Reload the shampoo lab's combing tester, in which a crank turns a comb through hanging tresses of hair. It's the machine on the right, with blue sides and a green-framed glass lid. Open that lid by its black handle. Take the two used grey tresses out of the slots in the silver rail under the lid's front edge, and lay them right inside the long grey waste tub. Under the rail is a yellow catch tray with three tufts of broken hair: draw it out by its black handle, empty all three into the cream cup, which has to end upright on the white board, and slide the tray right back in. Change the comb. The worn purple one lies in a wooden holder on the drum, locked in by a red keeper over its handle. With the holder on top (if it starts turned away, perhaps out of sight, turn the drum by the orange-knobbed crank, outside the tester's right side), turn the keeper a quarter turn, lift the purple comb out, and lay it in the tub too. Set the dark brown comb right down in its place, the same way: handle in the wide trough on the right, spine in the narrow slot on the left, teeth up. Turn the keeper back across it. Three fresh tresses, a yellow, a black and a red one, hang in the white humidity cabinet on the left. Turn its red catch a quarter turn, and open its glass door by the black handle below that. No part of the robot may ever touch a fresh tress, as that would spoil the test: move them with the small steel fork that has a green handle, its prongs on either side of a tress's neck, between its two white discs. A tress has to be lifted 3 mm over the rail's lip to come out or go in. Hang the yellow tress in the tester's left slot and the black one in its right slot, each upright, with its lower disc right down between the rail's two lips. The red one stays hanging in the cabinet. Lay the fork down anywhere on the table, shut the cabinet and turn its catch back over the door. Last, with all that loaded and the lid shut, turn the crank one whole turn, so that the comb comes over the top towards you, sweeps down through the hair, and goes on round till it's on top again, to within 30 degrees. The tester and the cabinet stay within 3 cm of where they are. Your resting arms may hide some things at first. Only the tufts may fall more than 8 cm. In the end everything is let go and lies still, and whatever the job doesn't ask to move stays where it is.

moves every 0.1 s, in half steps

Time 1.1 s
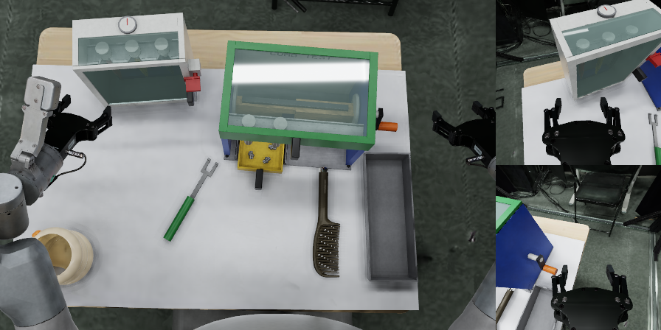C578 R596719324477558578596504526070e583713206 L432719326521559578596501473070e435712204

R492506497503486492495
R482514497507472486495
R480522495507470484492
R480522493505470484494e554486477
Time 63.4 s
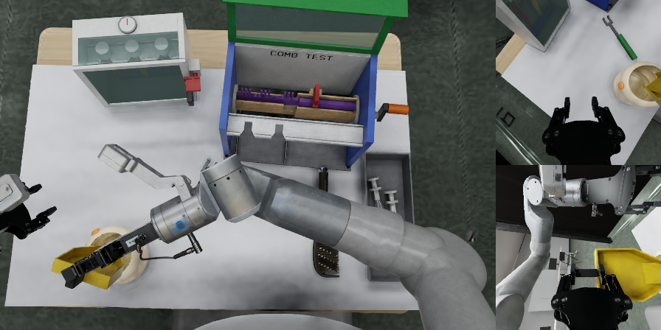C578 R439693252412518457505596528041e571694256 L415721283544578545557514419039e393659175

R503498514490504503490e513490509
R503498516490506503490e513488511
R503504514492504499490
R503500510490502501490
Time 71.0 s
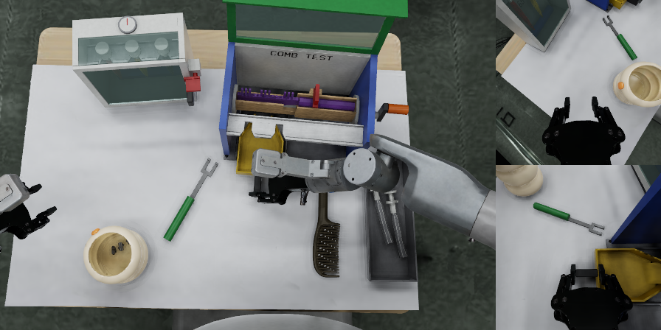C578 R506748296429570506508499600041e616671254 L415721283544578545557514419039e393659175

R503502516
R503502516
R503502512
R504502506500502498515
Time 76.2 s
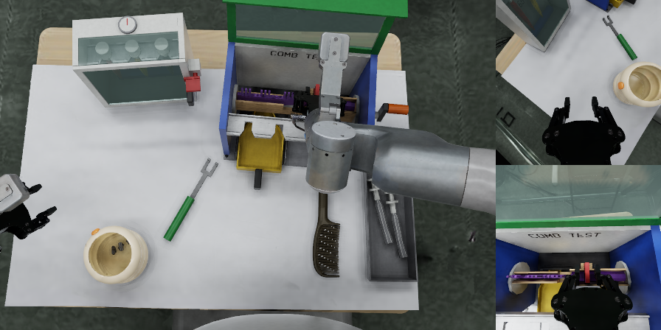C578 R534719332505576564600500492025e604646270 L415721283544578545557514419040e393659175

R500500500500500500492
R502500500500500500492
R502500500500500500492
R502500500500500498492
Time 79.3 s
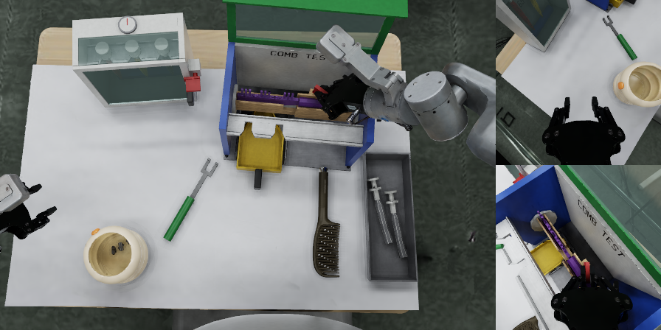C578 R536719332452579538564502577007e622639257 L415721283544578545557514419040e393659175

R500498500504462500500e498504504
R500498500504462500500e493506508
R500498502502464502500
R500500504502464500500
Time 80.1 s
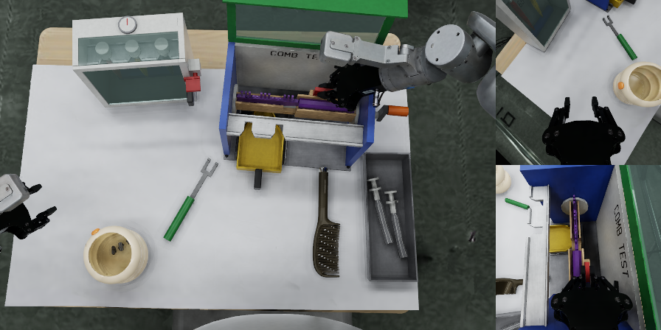C578 R536719332438578508511499599007e615638263 L415721283544578545557514419040e393659175

Re496510504
R498500502500500500519e502510498
R498500500500500502519
R500502498500500502514
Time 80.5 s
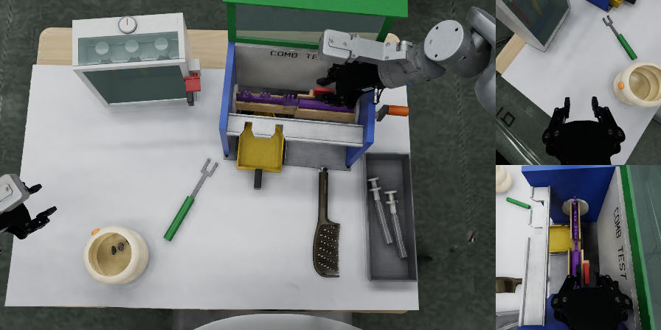C578 R535719333437578507510498599024e614639263 L415721283544578545557514419040e393659175

hold
R502502498
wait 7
R500476498
R500450496
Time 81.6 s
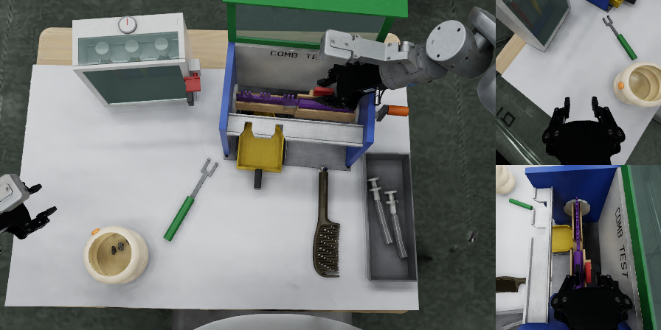C578 R536718332437577507510500599025e615639263 L415721283544578545557514419040e393659175

R472458496500498498500
R447484490
R435502486
R445504488500496498500
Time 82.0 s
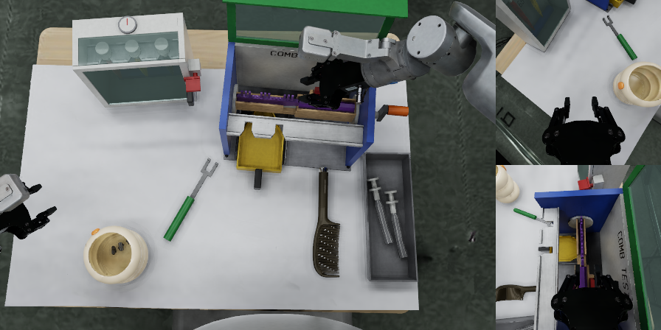C578 R526713330438578506509499600025e612637265 L415721283544578545557514419040e393659175

R460506491e483516513
R474514496e489522509
R482524495
R486524497
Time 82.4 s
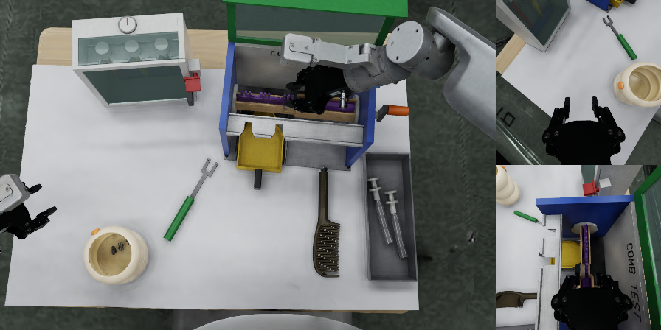C578 R521716329438578505508500600025e610639267 L415721283544578545557514419040e393659175

R490514499
R494512502
R496512502
R496514502
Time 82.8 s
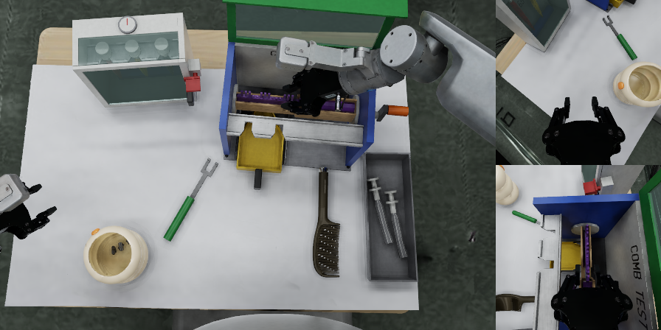C578 R520718329438578505508500600025e609641267 L415721283544578545557514419040e393659175

R498514502
R498514502
R498516500
R498512500
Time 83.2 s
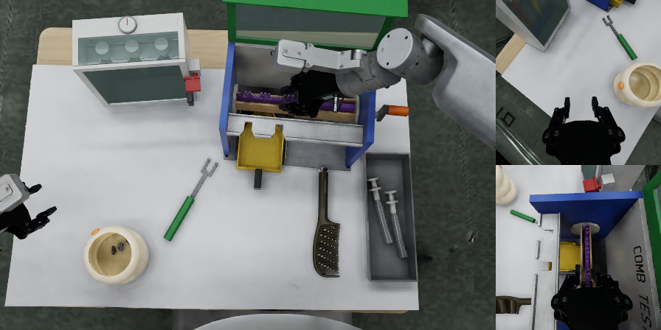C578 R519720329438578505508500600025e608642268 L415721283544578545557514419040e393659175

R500506500498500498474
R500502502500500498474
R500502500500500498486
R502502500500500500495
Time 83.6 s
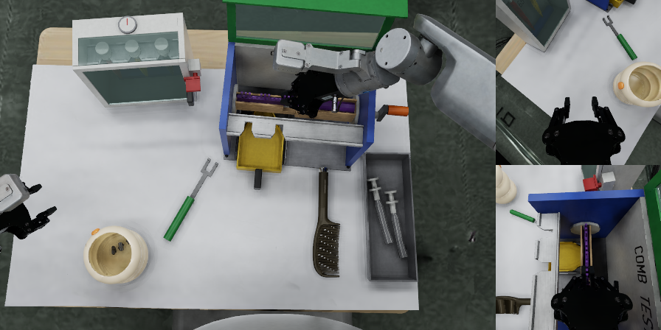C578 R519721329438578505508500600006e608642268 L415721283544578545557514419040e393659175

R502502500500500500495
R502502500500500498495
hold
hold
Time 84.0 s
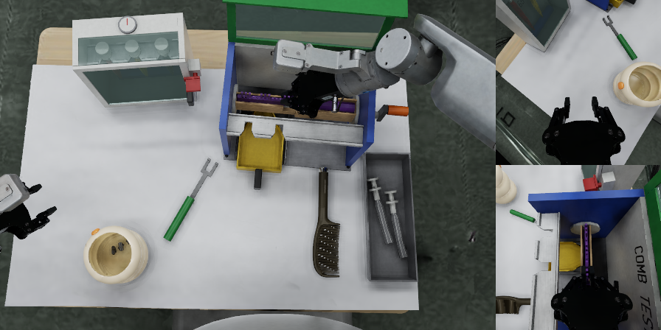C578 R519721329438579505508500600006e608642268 L415721283544578545557514419040e393659175

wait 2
R500480500
R500456500
R498438498500506502495
R498430494500512500495
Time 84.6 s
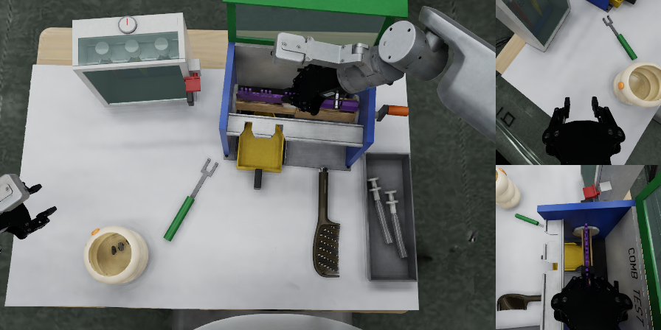C578 R519713328440580506511501599006e610639266 L415721283544578545557514419040e393659175

R499436478498522498495
R496440468496530498495e542496471
R503450452492532499495e546512465
R508458442492532503495
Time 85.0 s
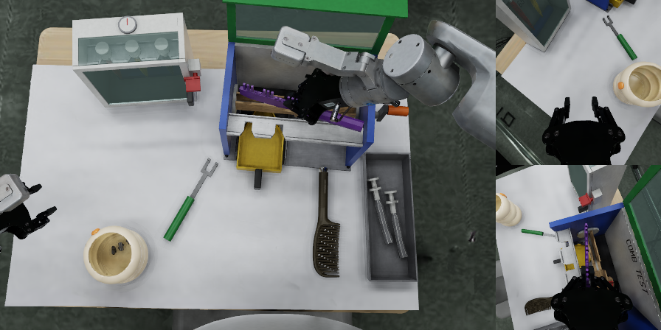C578 R520702320444581516534505594006e618637260 L415721283544578545557514419040e393659175

R518472437490530505495
R524480435487526509495
R521490455491518507495
R527500458491516507495
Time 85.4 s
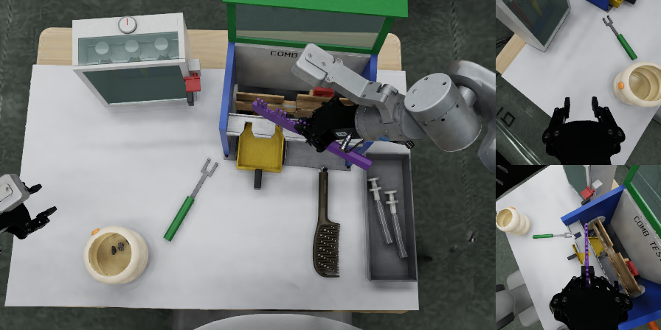C578 R524699310443580519548513587006e626640253 L415721283544578545557514419040e393659175

R534504446489520511495
R533506452491518511495
R537512454491518511495
R543516453489520513495
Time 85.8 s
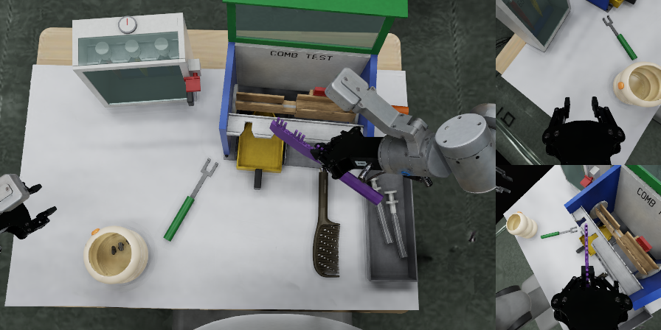C578 R532701298439576521558525577006e635643238 L415721283544578545557514419040e393659175

R541520457489518513495
R543524461491520513495
R547530457491522515495
R543528463491518513495
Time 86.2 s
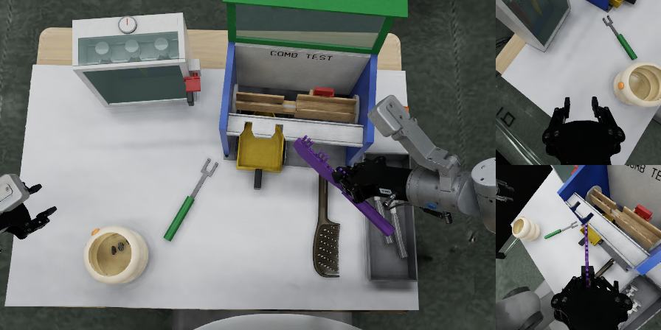C578 R539705291435572525565534568006e641644223 L415721283544578545557514419040e393659175

R544532467491520513495
R548536467491524515495
R538530472491520509495
R539530479491522509495
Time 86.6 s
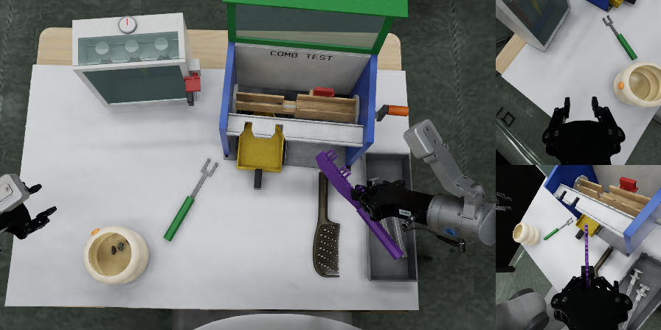C578 R548712285433567532571545555006e643643208 L415721283544578545557514419040e393659175

R547536479493528516495
R555544480491534513495
R551544483489534511495
R547540489491534511495
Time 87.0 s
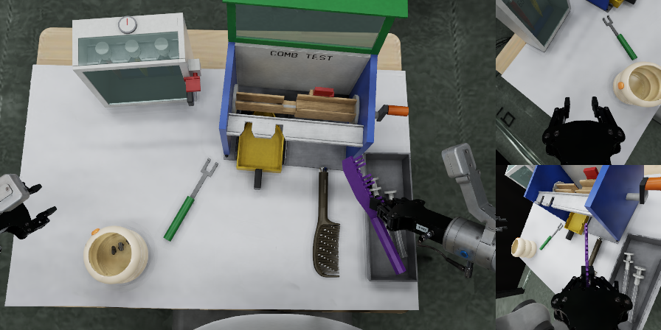C578 R558719282435562544576554536006e643640197 L415721283544578545557514419040e393659175

R545538493493534510495
R528526494494522504495
R522522497494518502495
R524518506496522504495
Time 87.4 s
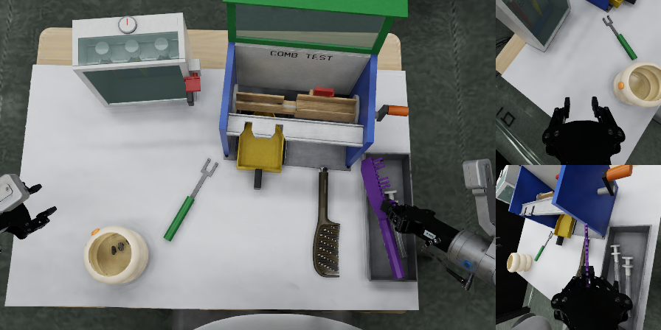C578 R564724282441561552579558522006e643639195 L415721283544578545557514419040e393659175

R524520502496522504495
R516514499498512502495
R512512499498510502495
R514510505498512502495
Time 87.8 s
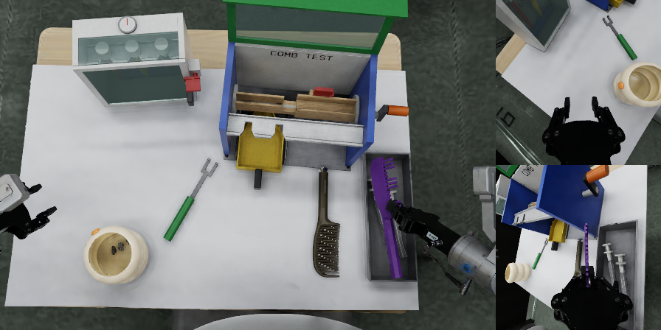C578 R567727282446561558579560511006e643639194 L415721283544578545557514419040e393659175

R512512503498512502495
R510510503498510502495
R510510501498510502495
R512508503498510500495
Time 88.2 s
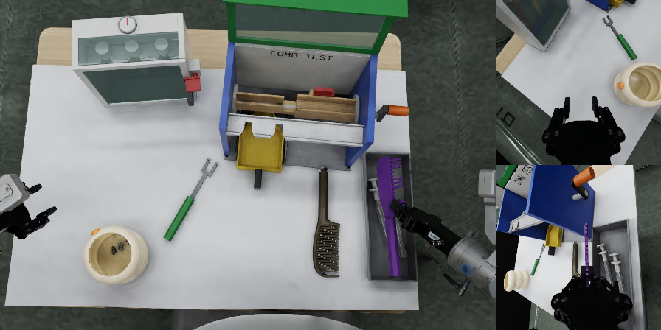C578 R570729283450562561579561504006e643639195 L415721283544578545557514419040e393659175

R510510501498508500495
R504504500
hold
hold
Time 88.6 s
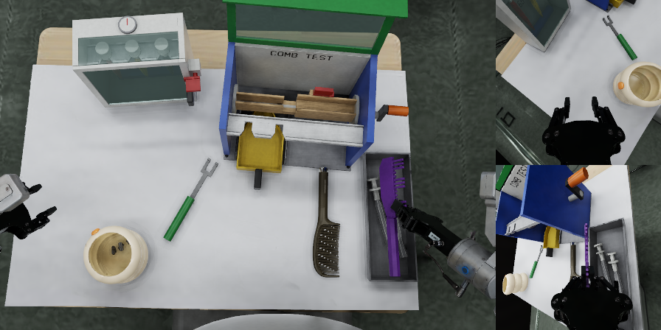C578 R570730283451562562579561502006e643639195 L415721283544578545557514419040e393659175

hold
R502518500
R502534502
R498538498
R496532498
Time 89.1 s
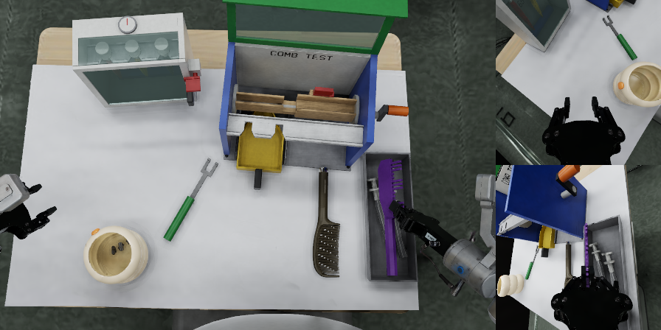C578 R571736283452562562579561501006e643641199 L415721283544578545557514419040e393659175

R498526498
R498514498
R498512500
R498512500
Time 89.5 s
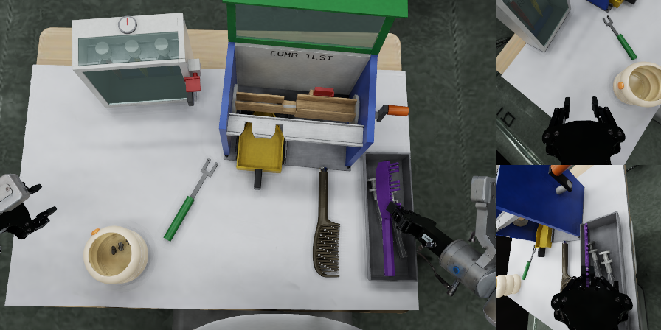C578 R570739283452562562579561501006e644642202 L415721283544578545557514419040e393659175

R498514500
R500512500
R500512500
R500512500
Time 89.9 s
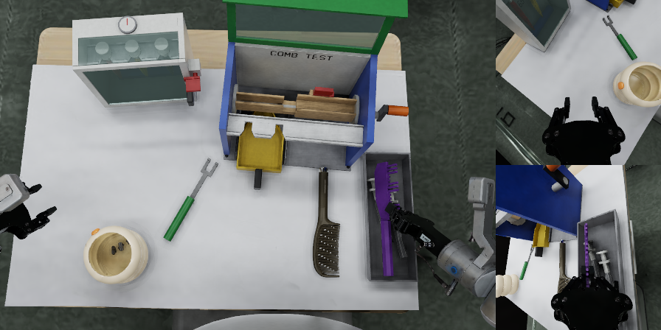C578 R571741283452562562579561501006e644643204 L415721283544578545557514419040e393659175

R498510500
R498506498500500500517
R500504496498500500517
R502502498498500500513
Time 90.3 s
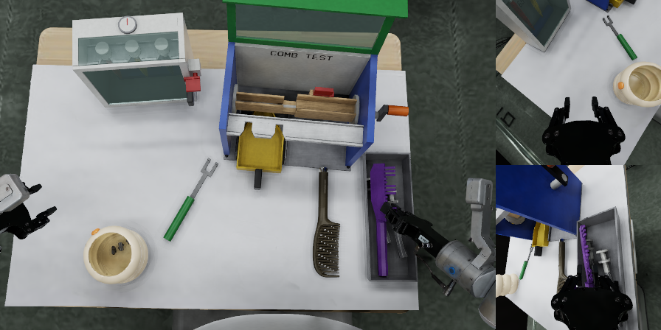C578 R570742283451562561579561501020e644644205 L415721283544578545557514419040e393659175

hold
R502498504
R502498504
R502498504
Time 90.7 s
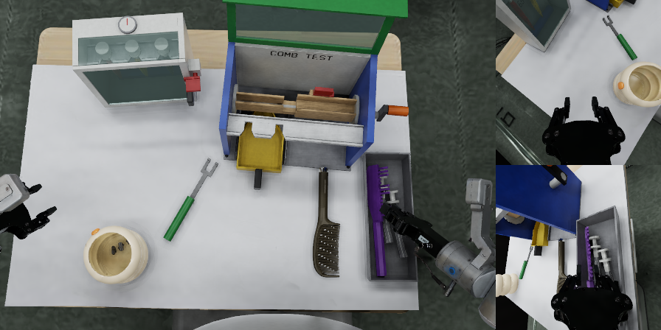C578 R570743283451562561579561501021e644644205 L415721283544578545557514419040e393659175

R502498504
R502498504
hold
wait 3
R509478489502500500500 L530498500512502499500
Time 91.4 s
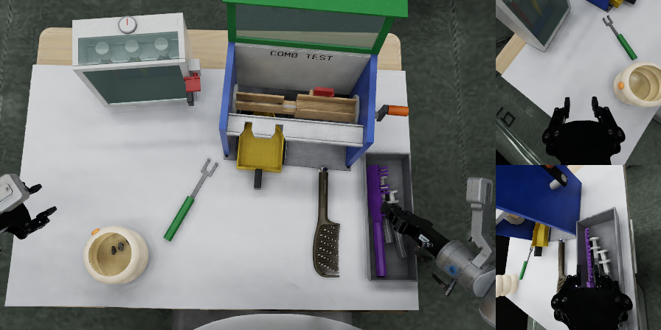C578 R571742283451562561579561501021e644643204 L416720283544577546557516419040e394659174

R518458477504498500500 L560498502524506496500
R517458479 L558500498520508495500
R509474489510492503500 L558502500518508497500
R498482494518484505500 L568502502522510497500
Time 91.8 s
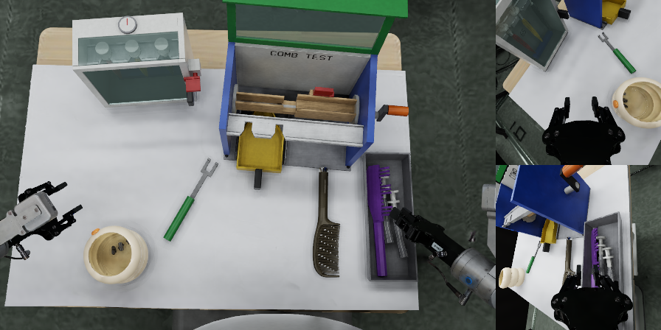C578 R572734280447557563578562510021e643639196 L429720284548568555552528420040e397662169

R503492492516486505500 L568504500520510497500
R501498492514486505500 L566504502518512499500
R496502496514484503500 L572506505520514501500e508520499
R492504495514484503500 L576506505520514503500e506520502
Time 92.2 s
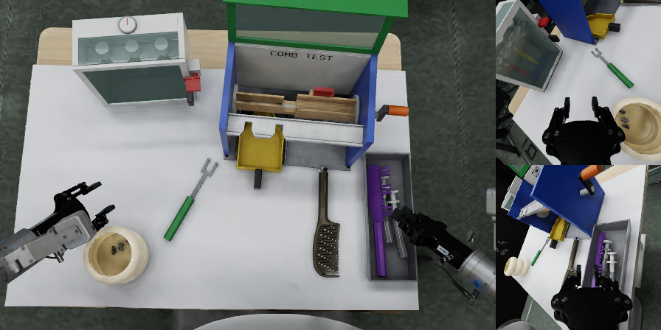C578 R572733280438548563574562526021e643640197 L443722285552560560545541420040e399664168

R494504496508490503500 L548500503512508501500
R494504496508490503500 L546504503508510503500
R490500497514484505500 L560508508514514507500
R490502495516482505500 L576508505515520509500
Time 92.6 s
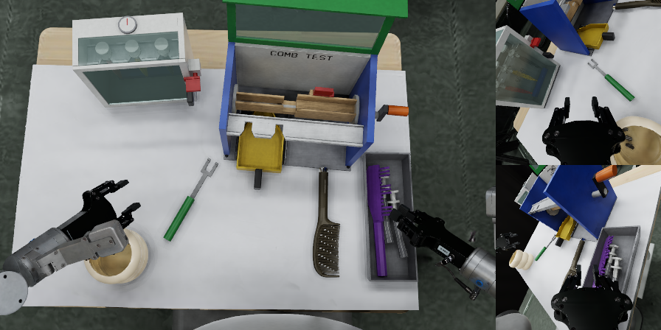C578 R571732280432541561570561537021e643641200 L452723286555557561538548421040e398666170

R494504496508490503500 L548504503508512505500
R494504496508488501500 L548506505506512506500
R490500495514482503500 L562512508511518513500
R490502497514482503500 L568510506511520511500e480508553
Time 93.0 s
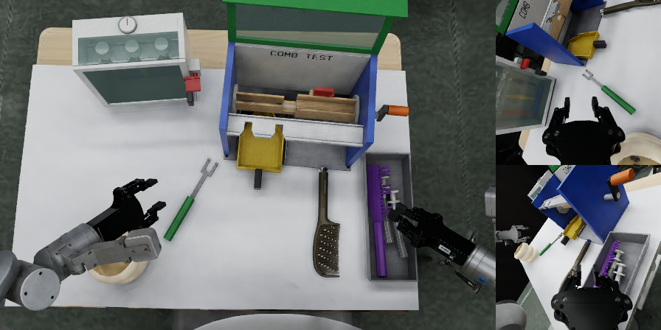C578 R570732280424533556564558551021e644644205 L465726287558557558524557421040e393666180

R490502495516482503500 L566510506509520513500e480510563
R488498495518480505500 L569510511511522517500
R490502495514482503500 L557506510509520515500
R490500497516480503500 L557504512509520515495
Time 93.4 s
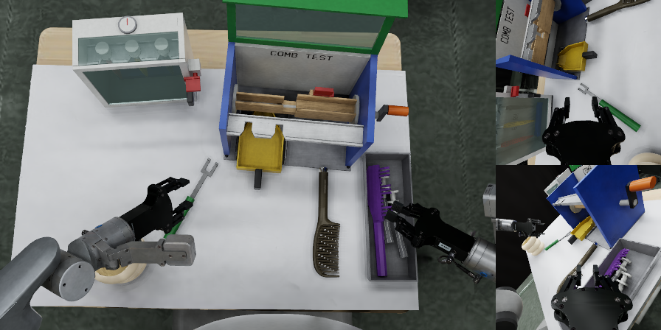C578 R568731280417524549554552566021e643647211 L478729287559561553505562422039e390669193

R486496497518476503500 L565510514509522519495
R490500497512484501500 L551500515507516512500
R490496499516482501500 L551498517507516512500
R486490499522474503500 L561510512509524521500
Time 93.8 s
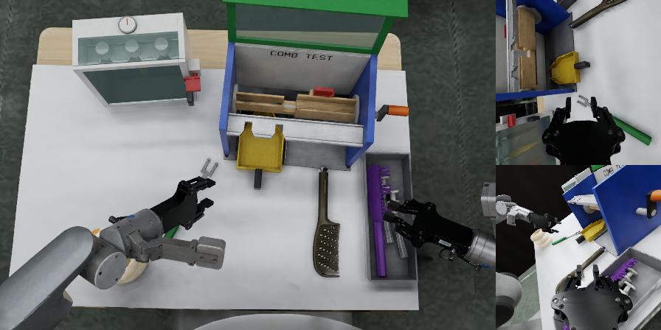C578 R566729280410517539543543579021e642650217 L488733289557567547485565425035e394679201

R490496501514484503500 L547500513507516511500
R490494501514484501500 L545500513505514510500
R486488497520474501500 L553514510505522520500
R482484503524472502500 L567508510507526520500
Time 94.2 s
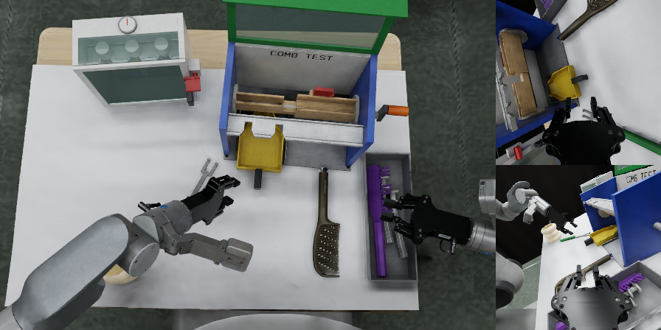C578 R564727280404512526529532590021e641653222 L498736290554573541466564431035e402689211

R482484505524472500500e490522523 L565506512509526523500
R482480503524470500505e491518519 L565506510509528523500
R484482503522472499505 L564506508507528520500
R482480503522472499500 L560506506507528522500
